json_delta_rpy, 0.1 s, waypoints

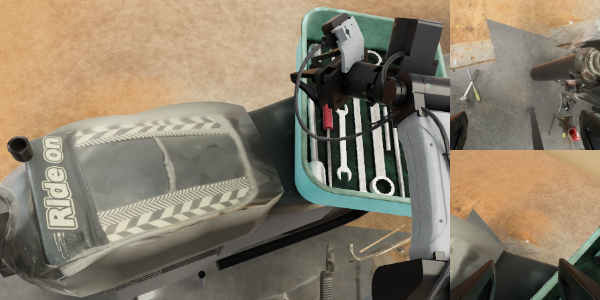R 451 -344 191, 72 43 -55, 50 -87 -2, 57. L 280 358 168, 46 1 -89, -1 -100 -2, 98. Camera 60 -7 752, 42 -24 -88, -26 -96 13

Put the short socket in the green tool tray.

{"right": {"position": {"x": -12.3, "y": 59.7, "z": 6.9}, "rotation": {"roll": -0.6, "pitch": -0.3, "yaw": -2.5}, "grip": 0.59}, "left": {"position": {"x": 0.2, "y": -0.4, "z": 0.4}, "rotation": {"roll": -0.2, "pitch": -0.1, "yaw": 0.1}}}
